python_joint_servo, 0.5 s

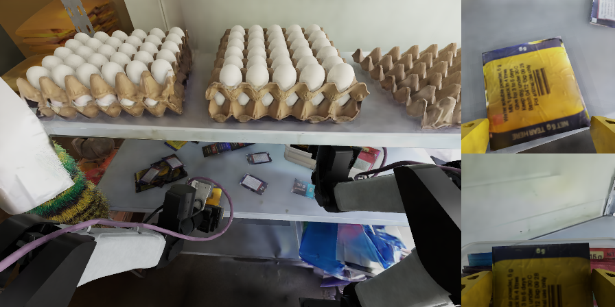R joints 10 91 31 49 35 7, 400 -348 158, 78 -61 -16, -62 -79 0, 72. L joints -16 93 27 25 0 -1, 324 61 27, 67 -36 -65, -47 -89 1, 73. Camera -4 5 598, 68 -6 -73, -14 -99 -4
right.servo_j([0.169, 1.595, 0.537, 0.859, 0.606, 0.119])
right.gripper.move(0.072)
left.servo_j([-0.282, 1.621, 0.466, 0.443, -0.008, -0.011])
left.gripper.move(0.073)

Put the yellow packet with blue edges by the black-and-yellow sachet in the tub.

right.servo_j([0.080, 1.793, 0.650, 0.881, 0.511, 0.125])
right.gripper.move(0.067)
left.servo_j([-0.279, 1.729, 0.527, 0.454, -0.006, -0.010])
left.gripper.move(0.034)
